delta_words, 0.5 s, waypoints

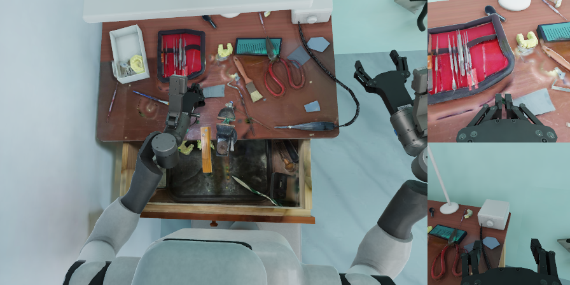R 264 748 293, -24 25 94, 97 1 25, 72. L -188 938 316, 18 54 82, 98 0 -22, 5. Camera 973, -14 98 15, 99 14 0

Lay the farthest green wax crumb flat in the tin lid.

L left 98 up 5 near 169 tipaway 7 ccw 31 tipleft 1 close 3
